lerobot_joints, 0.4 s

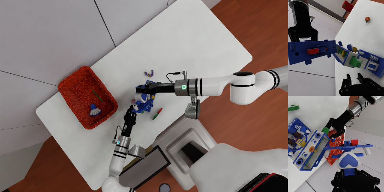R joints 44 89 55 106 40 -37 91, 451 37 274, 58 67 -46, -6 60 79, 30. L joints -6 -121 -116 -73 -80 74 -25, 414 121 128, 57 -75 -33, -51 0 -86, 26. Camera 381 80 825, 8 -6 -100, -61 -79 0
{"right_j1.pos": 44.0, "right_j2.pos": 89.1, "right_j3.pos": 55.5, "right_j4.pos": 105.6, "right_j5.pos": 39.9, "right_j6.pos": -37.4, "right_j7.pos": 91.2, "right_grip.pos": 48, "left_j1.pos": -6.1, "left_j2.pos": -121.0, "left_j3.pos": -116.1, "left_j4.pos": -73.0, "left_j5.pos": -80.3, "left_j6.pos": 74.2, "left_j7.pos": -25.0, "left_grip.pos": 42}

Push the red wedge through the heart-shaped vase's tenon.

{"right_j1.pos": 47.4, "right_j2.pos": 88.4, "right_j3.pos": 52.8, "right_j4.pos": 109.9, "right_j5.pos": 31.0, "right_j6.pos": -44.3, "right_j7.pos": 87.3, "right_grip.pos": 0, "left_j1.pos": -4.7, "left_j2.pos": -119.6, "left_j3.pos": -112.1, "left_j4.pos": -72.6, "left_j5.pos": -83.2, "left_j6.pos": 71.2, "left_j7.pos": -24.7, "left_grip.pos": 45}
